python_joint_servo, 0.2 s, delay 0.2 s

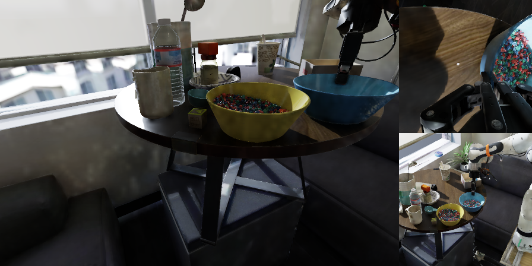R joints 7 -12 -23 -134 17 107 -39, 409 -34 57, -16 41 -90, -28 85 44, 6. Camera 232 497 177, 72 -50 -48, -59 -81 -4
arm.servo_j([0.125, -0.217, -0.398, -2.336, 0.288, 1.867, -0.687])
arm.gripper.move(0.006)

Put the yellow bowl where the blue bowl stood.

arm.servo_j([0.138, -0.231, -0.412, -2.353, 0.288, 1.883, -0.697])
arm.gripper.move(0.044)
